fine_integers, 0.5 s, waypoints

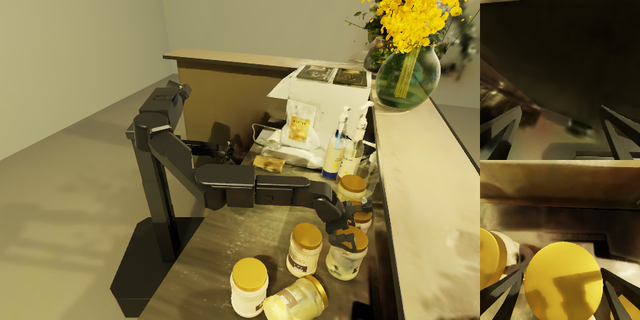R 772 -539 153, 62 -21 -75, -31 -95 1, 98. L 416 257 -119, 85 8 -52, 1 -99 -14, 99. Base. Camera 437 -1052 779, 0 83 -56, 100 0 0
77182,-53930,15317,28020,-4350,10444,9761,41603,25729,-11856,-26356,946,-14680,9918,0,0,0

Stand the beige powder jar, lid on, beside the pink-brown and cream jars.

77199,-53775,15052,28057,-4332,10407,9999,41619,25717,-11858,-26345,947,-14691,9918,0,0,2
